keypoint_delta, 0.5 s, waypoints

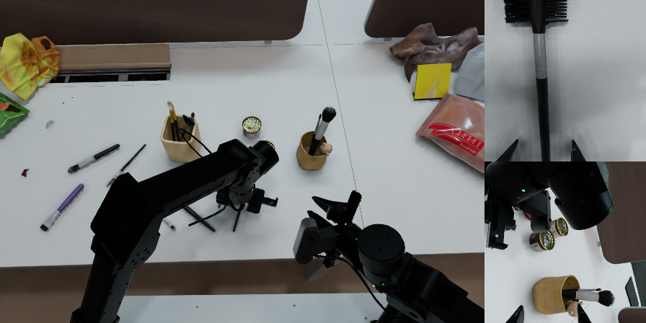R 142 657 233, -49 40 77, 18 -82 54, 32. L -6 836 299, 0 100 -1, 96 0 -27, 31. Camera 849, 0 89 45, 100 0 0

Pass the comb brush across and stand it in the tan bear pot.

R500500500499504497501496502 L500486500470500507529500490
